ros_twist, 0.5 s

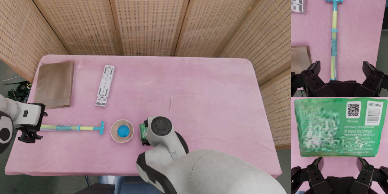R 329 -59 45, -7 -1 -100, 21 -98 0, 67. L 348 425 220, 0 0 -100, -100 -7 0, 85. Camera 243 -2 879, 37 1 -93, 6 -100 2

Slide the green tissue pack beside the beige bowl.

right_twist: {linear: {x: -0.034, y: -0.066, z: 0.204}, angular: {x: 0.01, y: -0.06, z: 0.00}}
right_gripper: {position: 0.085}
left_twist: {linear: {x: 0.000, y: 0.000, z: 0.000}, angular: {x: 0.00, y: 0.00, z: 0.00}}
left_gripper: {position: 0.085}
